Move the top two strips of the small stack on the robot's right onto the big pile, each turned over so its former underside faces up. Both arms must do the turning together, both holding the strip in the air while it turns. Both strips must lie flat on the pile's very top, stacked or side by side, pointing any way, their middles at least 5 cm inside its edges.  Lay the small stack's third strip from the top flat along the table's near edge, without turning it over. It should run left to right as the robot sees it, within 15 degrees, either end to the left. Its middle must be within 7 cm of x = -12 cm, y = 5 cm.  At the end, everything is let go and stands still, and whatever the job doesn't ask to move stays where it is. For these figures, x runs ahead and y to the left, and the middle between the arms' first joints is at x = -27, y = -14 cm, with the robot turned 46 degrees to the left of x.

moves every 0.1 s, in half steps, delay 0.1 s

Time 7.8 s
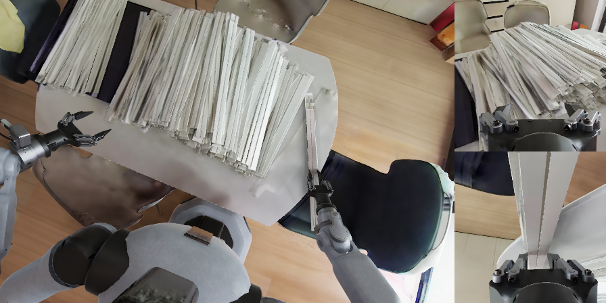C578 R590747284501557582400500502033e607642159 L399694320556558559572499431090e352661186

R500478498
R497454503 L514486524e482464520
R494432510 L527472545502500498500e469454542
R489408523 L544462566509498496494
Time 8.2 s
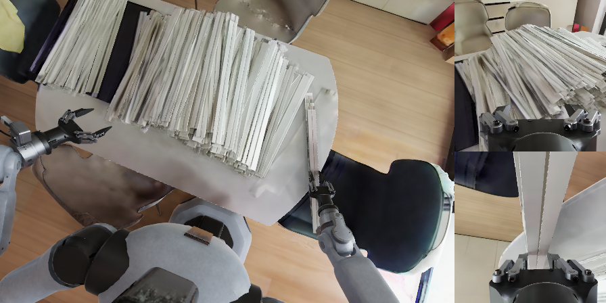C578 R590742283502559580400501502033e605642154 L401691323557557559573499431090e350658189

R483396533 L551454581515494493494
R473378551506502501490 L577440593523494484490e476502573
R467368561506506501490 L591432602531494481493e475496581
R457360573506506501490 L604444595531494481491
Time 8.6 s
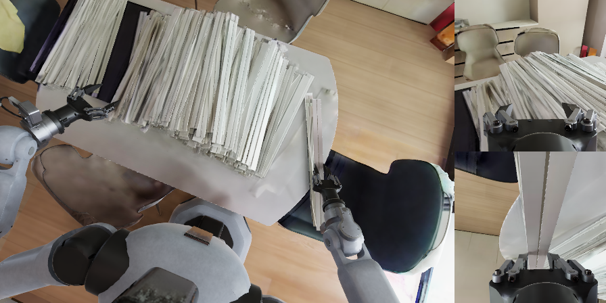C578 R588723289504560580400500505033e602642149 L413680342557543570577503436081e344657204

R452362579506508499490 L611442594531492481494
R448364586506508499490 L623446583530492479492
R444370587506506499490 L630448577530494479494
R444374589505508497490 L638460567531494481491
